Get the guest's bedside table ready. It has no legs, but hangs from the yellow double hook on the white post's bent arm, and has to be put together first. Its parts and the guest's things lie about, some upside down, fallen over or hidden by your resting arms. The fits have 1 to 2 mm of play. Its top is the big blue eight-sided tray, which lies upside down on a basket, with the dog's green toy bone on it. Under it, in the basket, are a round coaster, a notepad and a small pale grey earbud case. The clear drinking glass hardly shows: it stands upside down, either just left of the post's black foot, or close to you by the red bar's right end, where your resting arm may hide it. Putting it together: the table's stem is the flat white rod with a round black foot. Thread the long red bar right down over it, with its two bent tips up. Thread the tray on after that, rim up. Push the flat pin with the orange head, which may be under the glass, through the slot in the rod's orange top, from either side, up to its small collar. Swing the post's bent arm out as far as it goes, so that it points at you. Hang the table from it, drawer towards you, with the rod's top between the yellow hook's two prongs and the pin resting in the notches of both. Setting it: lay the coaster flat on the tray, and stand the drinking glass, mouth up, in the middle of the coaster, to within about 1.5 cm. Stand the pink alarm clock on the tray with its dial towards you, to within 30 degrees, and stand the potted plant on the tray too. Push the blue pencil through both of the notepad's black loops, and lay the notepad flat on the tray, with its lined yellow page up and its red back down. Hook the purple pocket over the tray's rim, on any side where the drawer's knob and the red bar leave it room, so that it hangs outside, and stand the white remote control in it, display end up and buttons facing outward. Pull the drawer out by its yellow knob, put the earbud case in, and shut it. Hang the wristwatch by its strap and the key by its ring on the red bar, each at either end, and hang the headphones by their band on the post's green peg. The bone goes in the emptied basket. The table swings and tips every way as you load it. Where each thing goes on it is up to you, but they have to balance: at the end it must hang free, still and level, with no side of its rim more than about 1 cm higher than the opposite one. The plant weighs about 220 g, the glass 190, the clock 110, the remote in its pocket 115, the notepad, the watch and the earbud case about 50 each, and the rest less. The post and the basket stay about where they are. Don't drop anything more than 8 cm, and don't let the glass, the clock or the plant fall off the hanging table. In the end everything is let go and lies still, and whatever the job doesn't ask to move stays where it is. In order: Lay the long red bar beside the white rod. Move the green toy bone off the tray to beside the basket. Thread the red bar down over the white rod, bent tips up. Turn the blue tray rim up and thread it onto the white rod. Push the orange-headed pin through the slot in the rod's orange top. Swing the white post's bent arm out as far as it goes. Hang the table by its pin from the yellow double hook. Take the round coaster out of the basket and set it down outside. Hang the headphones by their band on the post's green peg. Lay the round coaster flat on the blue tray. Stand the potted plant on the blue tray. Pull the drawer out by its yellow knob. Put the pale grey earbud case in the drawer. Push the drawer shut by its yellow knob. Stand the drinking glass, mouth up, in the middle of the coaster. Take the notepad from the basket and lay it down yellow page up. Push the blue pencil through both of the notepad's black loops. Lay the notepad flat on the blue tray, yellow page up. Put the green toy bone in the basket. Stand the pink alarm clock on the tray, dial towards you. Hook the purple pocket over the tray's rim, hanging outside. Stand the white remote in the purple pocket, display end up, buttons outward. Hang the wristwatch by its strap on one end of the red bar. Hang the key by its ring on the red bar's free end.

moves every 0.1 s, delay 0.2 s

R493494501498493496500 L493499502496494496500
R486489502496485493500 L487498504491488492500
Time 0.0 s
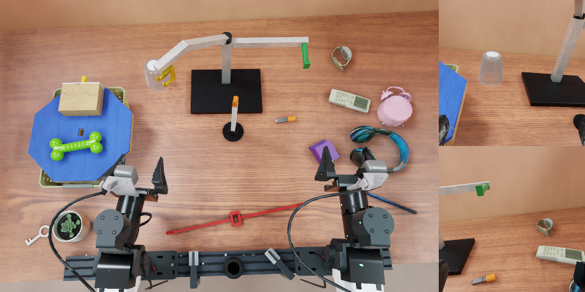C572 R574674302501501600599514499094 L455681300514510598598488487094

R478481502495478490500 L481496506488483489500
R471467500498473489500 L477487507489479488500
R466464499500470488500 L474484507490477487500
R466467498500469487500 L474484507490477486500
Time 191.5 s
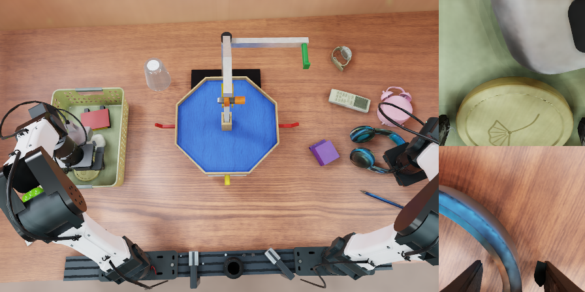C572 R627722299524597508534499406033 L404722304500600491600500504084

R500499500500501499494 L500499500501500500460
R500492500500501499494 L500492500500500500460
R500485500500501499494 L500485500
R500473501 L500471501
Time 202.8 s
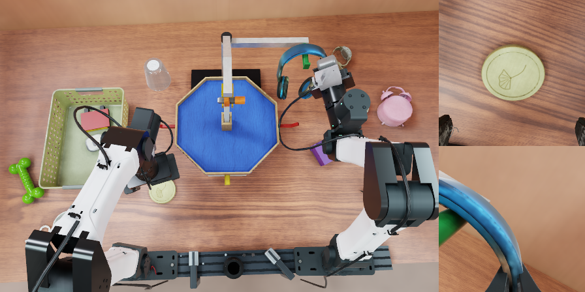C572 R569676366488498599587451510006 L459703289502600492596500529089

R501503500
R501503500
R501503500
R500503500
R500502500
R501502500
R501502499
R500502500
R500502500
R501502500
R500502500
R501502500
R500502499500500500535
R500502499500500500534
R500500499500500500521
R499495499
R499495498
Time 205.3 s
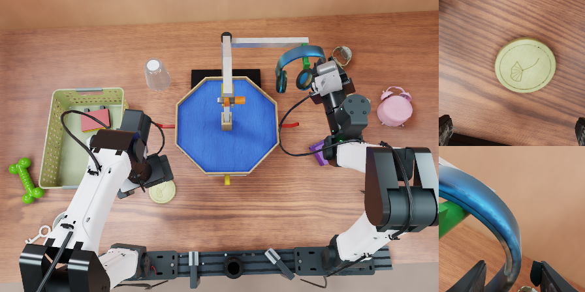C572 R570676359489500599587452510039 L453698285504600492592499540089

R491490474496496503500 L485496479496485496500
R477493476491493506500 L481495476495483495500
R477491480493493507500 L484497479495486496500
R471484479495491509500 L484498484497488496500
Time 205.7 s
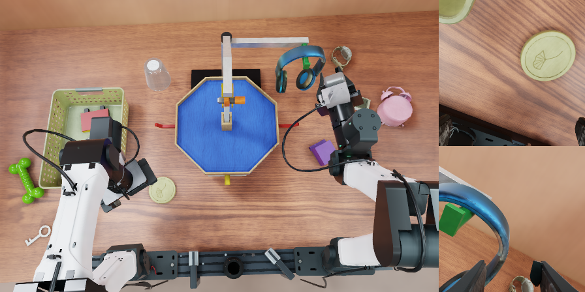C572 R570672349488505599587453513039 L446693278510599491581497559089

R468490478490491510500 L481499485496489495500
R464488476490490511500 L478498485497488496500
R463480476492490511500 L476497488498489496500
R464478477491491510500 L474496491499490496500
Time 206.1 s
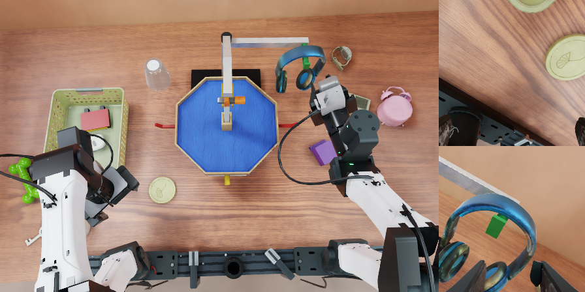C572 R560669341480515597589461525039 L439692272515598489568498573089

R462473478491491510500 L472496492498490496500
R474471488498495509500 L482499495498495496500
R475471489498496508540 L481500496498495496500
R473478485493496507540 L476500495498493496500
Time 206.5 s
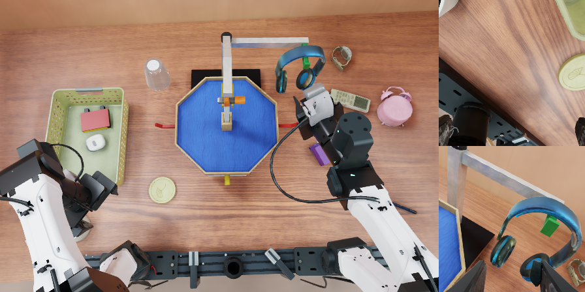C572 R549666333469525591588472538039 L430690269519598491556497583089

R467474480491495508533 L469500494497489496500
R477470488497497507515 L479502495498494497500
R477470488496498507507 L477502495498494497500
R473476484492498506500 L473501495497492496500
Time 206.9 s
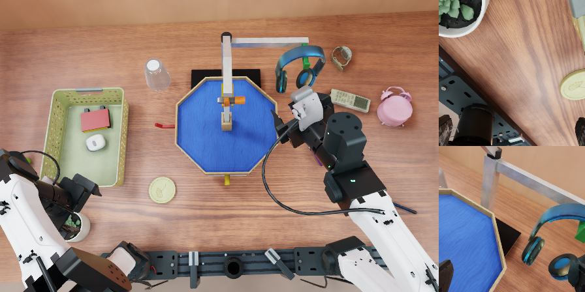C572 R539663326461534586586480547093 L421689267523597493545496589089

R467474480491496506500 L466502494497489496500
R477472488496499506500 L476503496497493496500
R478473488496500505500 L476503495497493496500
R474476484493499504500 L472502495497491496500
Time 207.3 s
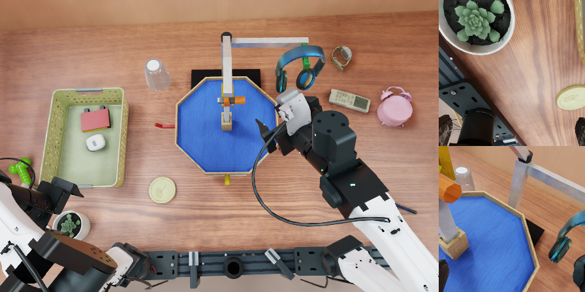C572 R531660320456543579583487553093 L413688266526597495534496594089

R468474481492498504500 L465503493497488496500
R477478489495500504500 L476504495497492497500
R477482489494500503500 L478508495497492497500
R474484485492500501500 L477512495497490496500
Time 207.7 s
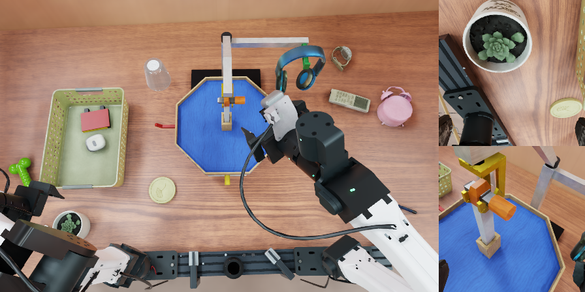C572 R522655313452549573581492559093 L403688265529596497522497597089

R466480481491499501500 L472516493496487495500
R475481489494501502500 L480514495497490496500
R476484489495501502500 L493520498498494497500
R473489485493501500500 L502527500499497499500
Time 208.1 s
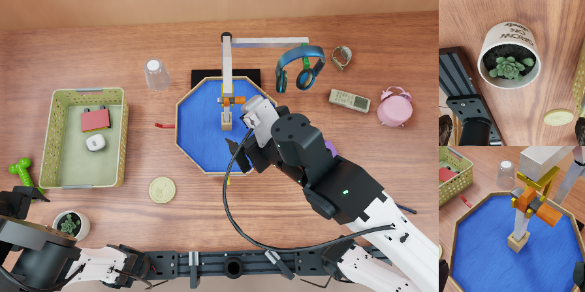C572 R512651306450558564577497563093 L395690263532595498510499599089

R465490480492499499500 L509536499498498498500
R474490487494501501500 L514530496497498495500
R475495488495502501500 L511518497497499495500
R473500484494501499500 L508511498498500497500
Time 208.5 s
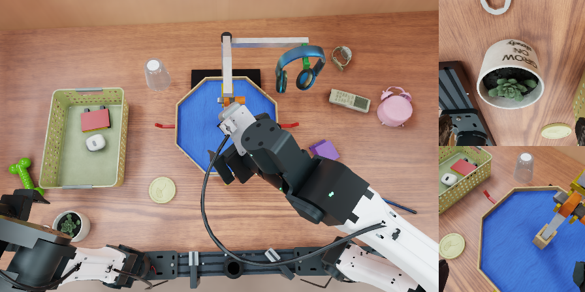C572 R503650299450565557575499567093 L394697263531595499508499600089

R466505479493500498500 L507510499498500497500
R475503487495501499500 L507510499498500497500
R477508489496502499500 L507509499498500497500
R477513488496502499500 L507509498498500497500
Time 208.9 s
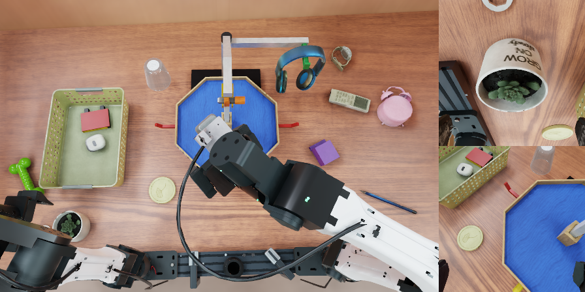C572 R495652293451570551573501569093 L394698262531595499508499600089

R472520484495500498500 L505508498499500497500
R479516489496501499500 L503505500
R481519492497501499500 L502504500
R481524492498502499500 L501503500
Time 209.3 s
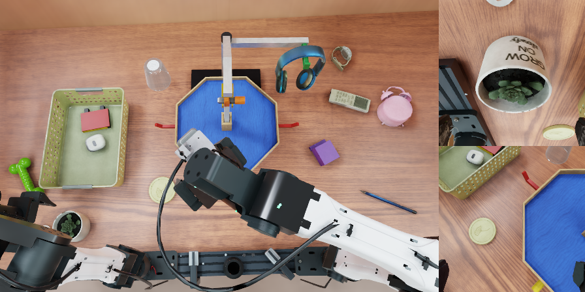C572 R487659287453575546571501571093 L396699262533594498507500600089

R479536489497501498500 L501502500
R487535491497501496500
R490539492497501495500
R488539493498501497500
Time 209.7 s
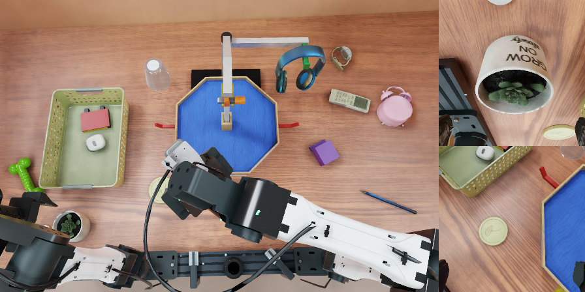C572 R481666283453577544570502572093 L396700262534594498507500600089

R487547490497501496500
R492540492497501495500
R492539492498501495500
R489539492498501497500
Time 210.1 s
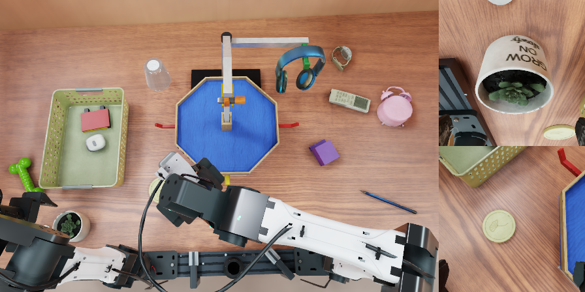C572 R478677281454579541569502572093 L396700262534594498507500600089

R487547490498501495500
R493541492498501495500
R493540495498502495500
R490538498499502497500
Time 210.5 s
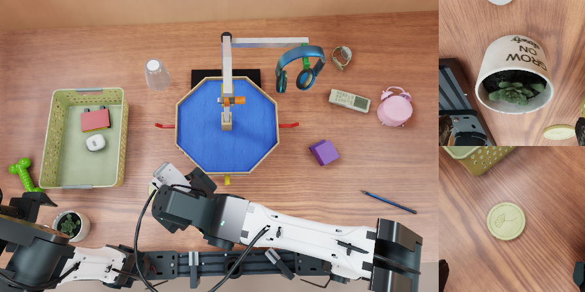C572 R474687278456580539568501573093 L396700262534594498507500600089

R489542498499501496500
R493541497499501495500
R495534500499501496500
R495527503
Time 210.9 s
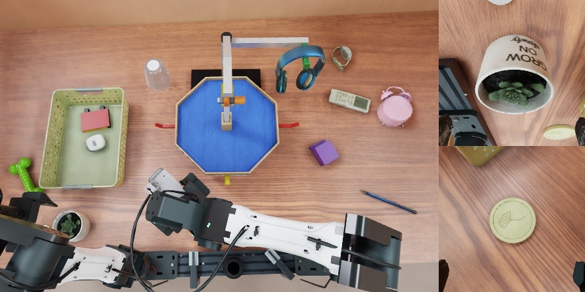C572 R470695278456581539568501573093 L396700262534594498507500600089

R496525504
R498523504
R499521504
R499520504
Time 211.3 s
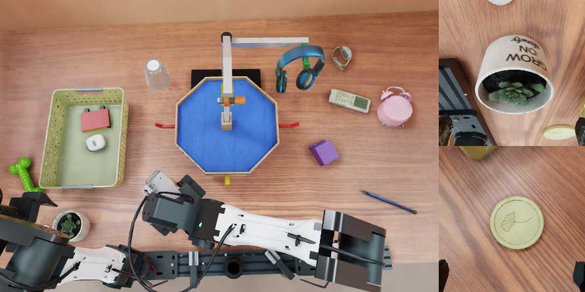C572 R467702278457581539568501574093 L396700262534594498507500600089

R499519504
R499519504
R499518505
R500515505
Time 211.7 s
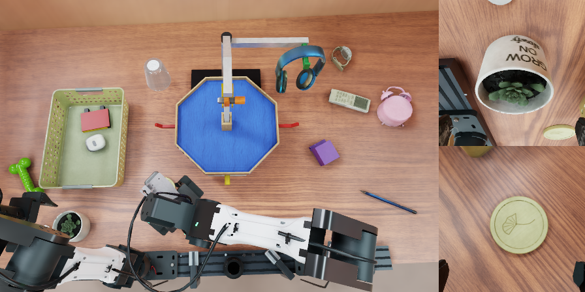C572 R466704279457582539568501574093 L396700262534594498507500600089

R501512504
R501510504
R501509504
R501509504
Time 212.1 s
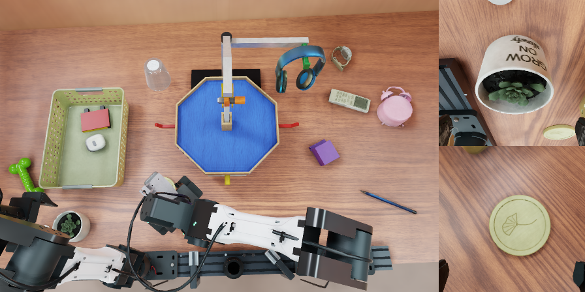C572 R465706279458582539568500574093 L396700262534594498507500600089

R501509504
R502508503
R501505501
R501502500
R501502500
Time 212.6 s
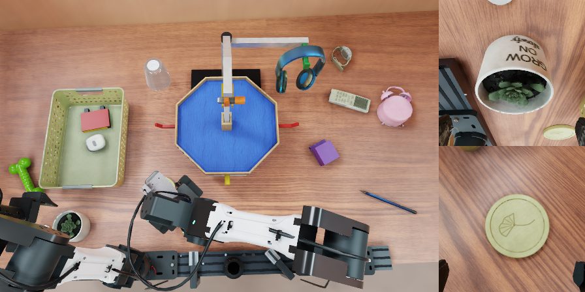C572 R465708280458582539568500573093 L396700262534594498507500600089

R501502500
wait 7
R497507504
R494514508
R493519509
R493517508
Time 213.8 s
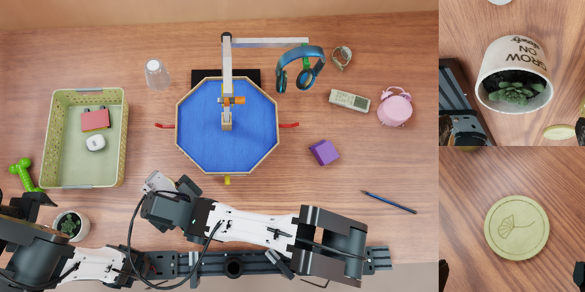C572 R465709281458582539569500573093 L396700262534594498507500600089

R492510506
R492502504
R491500503
R490498504
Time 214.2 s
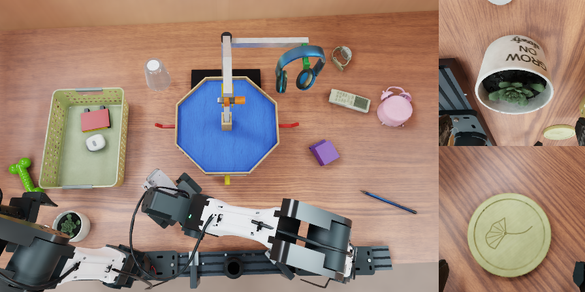C572 R465717283461583539569499573093 L396700262534594498507500600089

R489499504
R489499505
R487498505501499503500
R487496505501499504500
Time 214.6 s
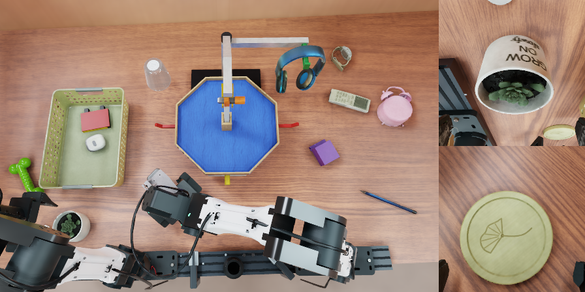C572 R465720284461584538569498573093 L396700262534594498507500600089

R488493504501500503500
R489491503500500503500
R489490503500500503500
R489489503500500503500
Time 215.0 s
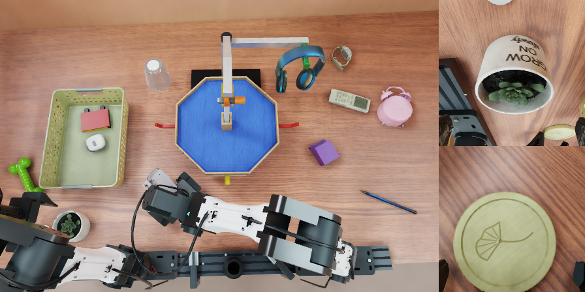C572 R464722285461584539568498573093 L396700262534594498507500600089

R489489502501500503500
R489489502501500503500
R492491501
R495495500
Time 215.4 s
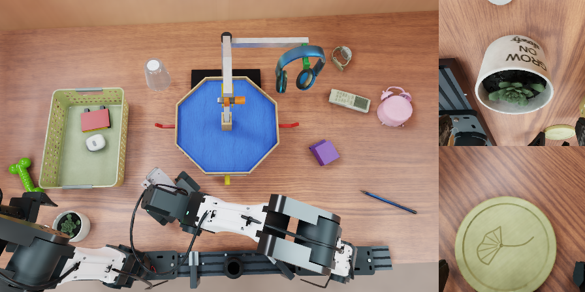C572 R462720286460583539569499573093 L396700262534594498507500600089

R498498499
hold
hold
hold
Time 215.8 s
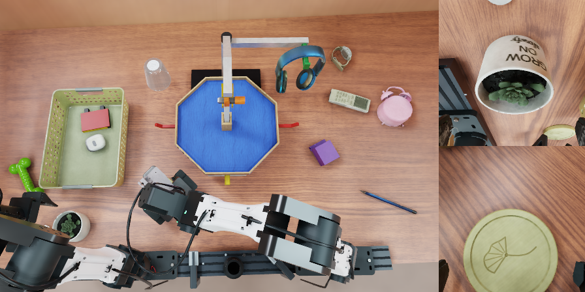C572 R461719286459582539569499573093 L396700262534594498507500600089

R498502501 L503513500
R498505502 L506524500
R498505502 L508521499
R497505502 L508518499
R496503502 L506516500
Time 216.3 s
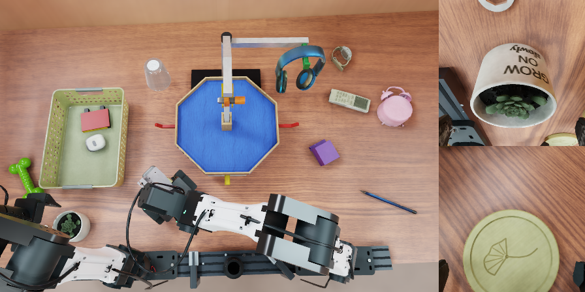C572 R461720286460583539569499573093 L397706262533594497508500600089

R495503503 L506516500
R495503503 L506514500
R494503504 L505511500
R495503504 L505509500
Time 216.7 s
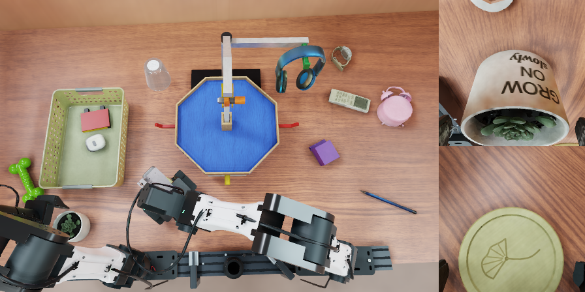C572 R461722286460583539569499573093 L399712262533594497508500600089

R496502504 L503506501
R497500503 L503506501
R498501503 L503507501
R499500503 L504508500
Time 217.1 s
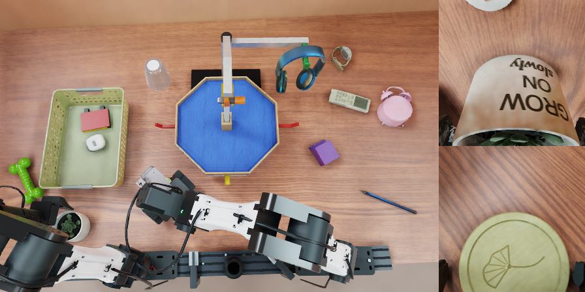C572 R460723287460583539569499573093 L400714262533594497509500600089

R499501502 L504506500
R500501502 L502503501
R501501502
hold
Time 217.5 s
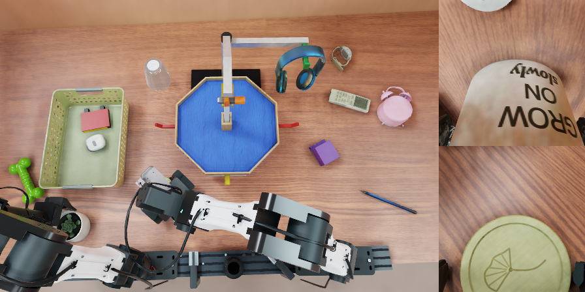C572 R459723287459582539569499573093 L401716261534594497508500600089

hold
hold
hold
hold
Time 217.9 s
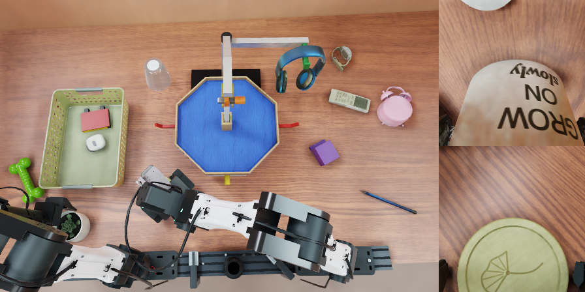C572 R459723287459582540569499573093 L401716261534594497508500600089

R501501499499499500460 L500500501500499500460
R501501499499499500460 L500499501500499500460
R501501499500500500460 L500499500500500500460
R501501499500500500460 L500500500500500500460
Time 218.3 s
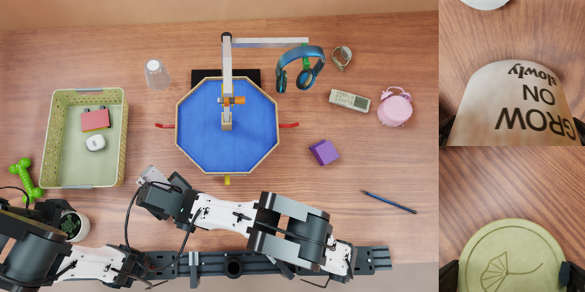C572 R459723287459582539568500573075 L401716262534594497507500600077

R502494499500500500460 L500500500500500500460
R502486499
R504474498
R504461498
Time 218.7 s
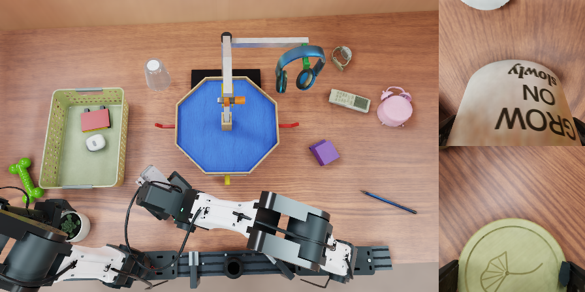C572 R459723287459582539568500573076 L401716262534594497507500600077

R510455492502496502490
R513451488504493504490
R523454482505490503490
R521471483503492501490
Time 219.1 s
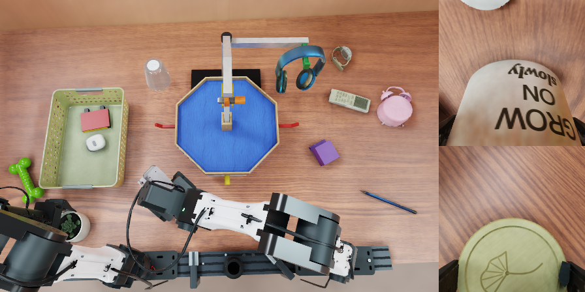C572 R463715286460583538567498575076 L401716262534594497507500600077

R525479481503491499490
R528480477503490498490
R533476473503489498490
R522476478503490500490
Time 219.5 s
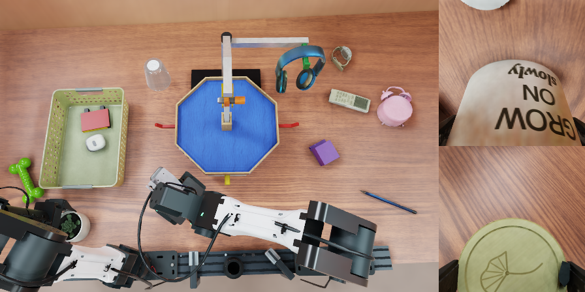C572 R472709282458583537561495579076 L401716262534594497507500600077

R522477478503490500490
R528480476503489499490
R534478473504488498490
R524479479503490500490
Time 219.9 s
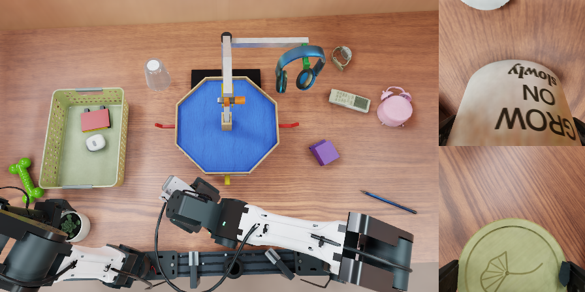C572 R481703276456583536554492584076 L401716262534594497507500600078

R524479482503489499490
R530481483503488496490
R537478482503486495490
R525480486503489498490
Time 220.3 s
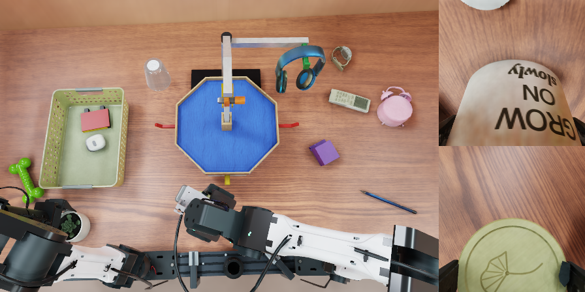C572 R491697271456583533545488589076 L401716262534594497507500600078

R523481498501488496490
R528483508499488490490
R528477515499486490490
R513466524499486497490
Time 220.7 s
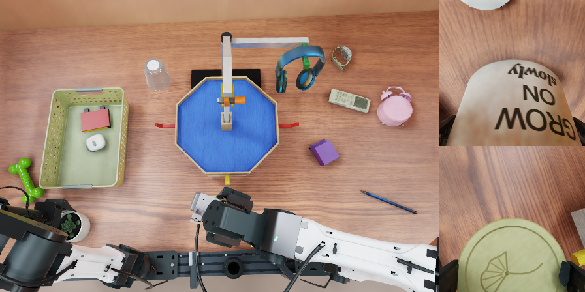C572 R500693269459586530536485592076 L401716262534594497507500600078

R505466530497486499490
R504472534496487498490
R501482523496488499490
R506482519496487501490
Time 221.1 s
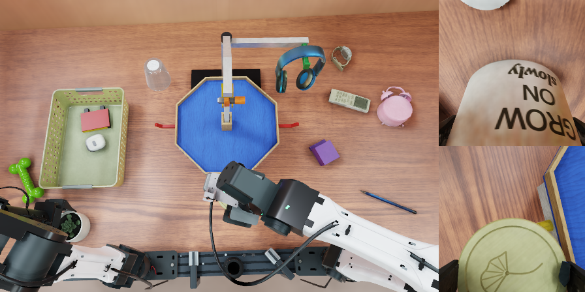C572 R509686281467592522527487595076 L401716262534594497507500600078

R513478519496486503490
R517474526496486504490
R510478518497487504490
R512478514499486506490
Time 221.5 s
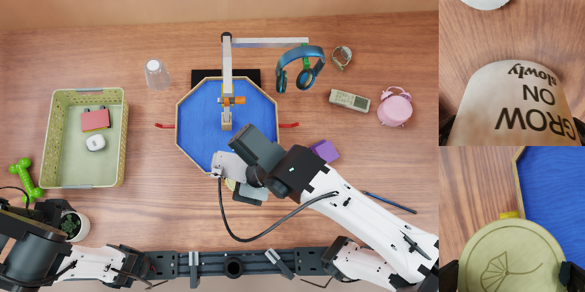C572 R515682289469594513520493598076 L401716262534594497507500600078

R518477511499486508490
R525474515500486509490
R516477511501487508490
R515477510503487510490
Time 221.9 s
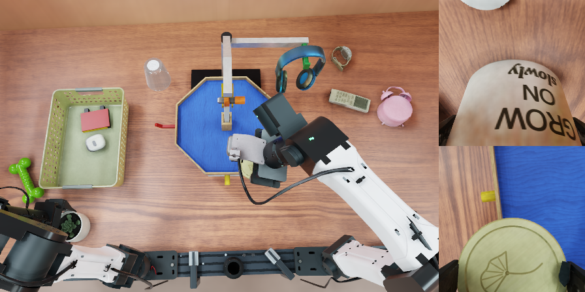C572 R524678296465593507513498599076 L401716262534594497507500600078

R520476510505487511490
R527474513506488513490
R517477509506488511490
R511480516507488512490
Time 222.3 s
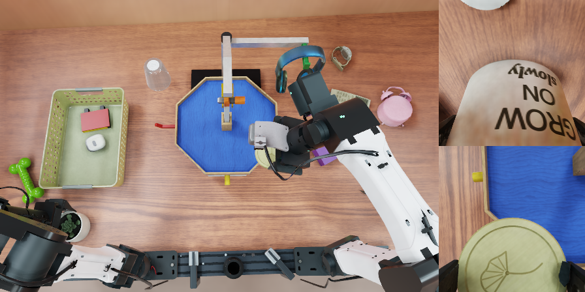C572 R534673301457590506507497600076 L401716262534594497507500600078

R509481524508489513490
R513482532508491514490
R505484521507492511490
R491489521505493509490
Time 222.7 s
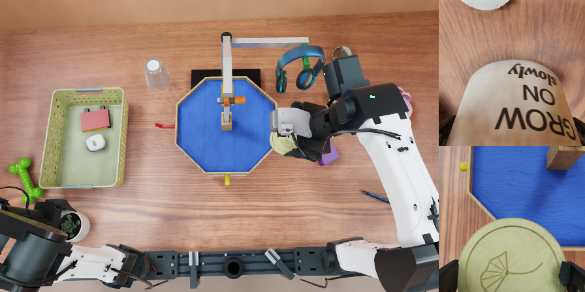C572 R540670308450586508502492600076 L401716262534594497507500600078

R481493526503495508490
R478497534501497507490
R481497526500498505490
R476498523499499504490
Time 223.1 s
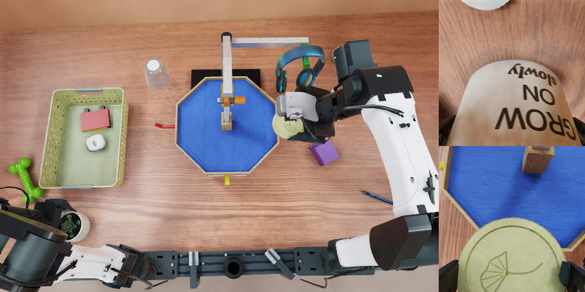C572 R541671317444583508498489599076 L401716262534594497507500600078

R471498525499501503490
R467501530497502503490
R474501521496502502490
R475503522496503502490
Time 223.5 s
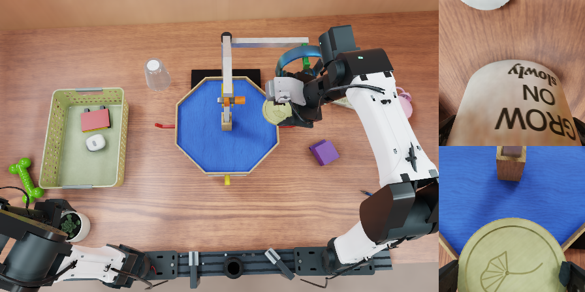C572 R534674328443582506497490599076 L401716262534594497507500600078

R474502524497503501490
R472504526497503501490
R475505522497503501490
R483508514498503500490
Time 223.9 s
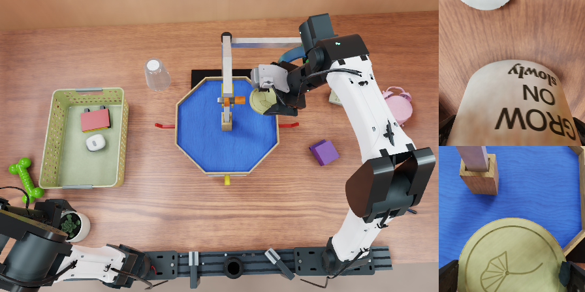C572 R527677336443582504498494600076 L401716262534594497507500600078

R489508508
R492508504
R492510500
R493513496496500500490
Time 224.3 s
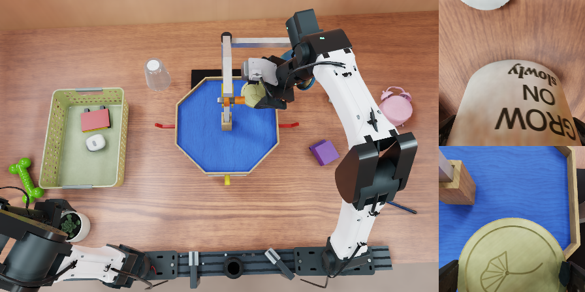C572 R524680341443582506500493600076 L401716262534594497507500600078

R493515494495500500490
R493515495496500500490
R493514495496500500490
R493514495496500500490
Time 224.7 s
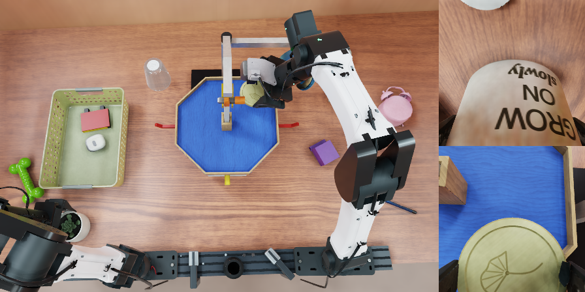C572 R524683342443582506500492600076 L401716262534594497507500600078

R493511494496500500490
R493508493496500500490
R493506493496500500490
R493505494497501500490
